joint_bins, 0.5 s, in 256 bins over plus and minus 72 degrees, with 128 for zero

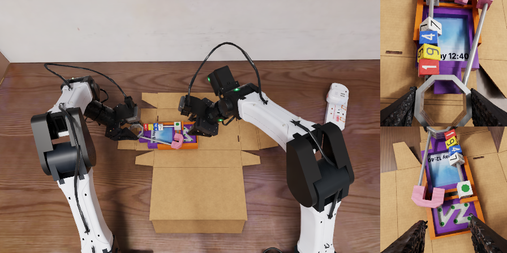R joints 26 119 92 -38 -33 -49, 395 41 106, 7 63 -77, 99 -13 -1, 43. L joints 11 135 105 -75 41 104, 412 231 48, -5 -67 -74, -100 -2 9, 52. Camera -13 41 818, 50 1 -87, 0 -100 -1

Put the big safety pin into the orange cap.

128 128 128 128 128 128 121 125 126 125 132 129 124 30
